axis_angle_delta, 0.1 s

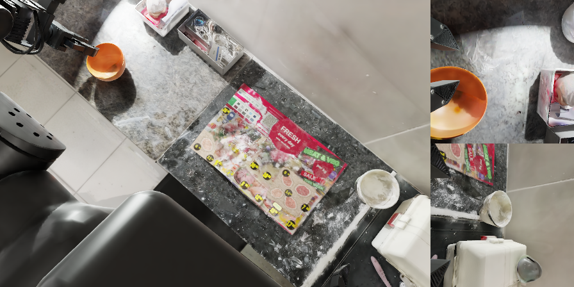R 271 -387 148, 82 14 -56, 14 -99 -4, 103. L 223 617 76, 35 -5 -93, 7 -99 8, 44. Camera 163 26 903, 12 11 -99, 68 -73 0

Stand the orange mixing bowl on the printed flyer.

right position: 0.0 0.0 0.0; rotation: -0.85 -0.05 -0.53 0.1
left position: -0.1 -0.2 -1.6; rotation: -0.99 0.13 0.03 0.4; gripper: 3.5
